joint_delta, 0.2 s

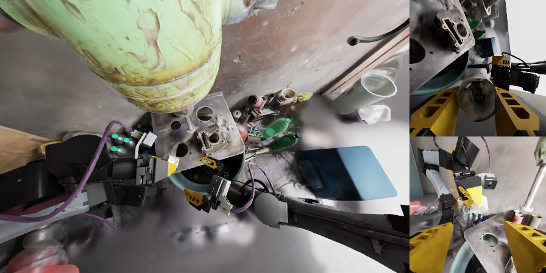R joints 82 94 20 78 11 -8, 87 31 194, 33 94 8, 93 -34 12, 81. L joints -55 43 34 -25 18 -58, 110 109 199, 19 -83 -53, -23 -56 79, 47. Camera 69 -11 551, 37 5 -93, 7 -100 -3

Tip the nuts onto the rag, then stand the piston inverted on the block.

R500500500500500500501 L496492490536499501483
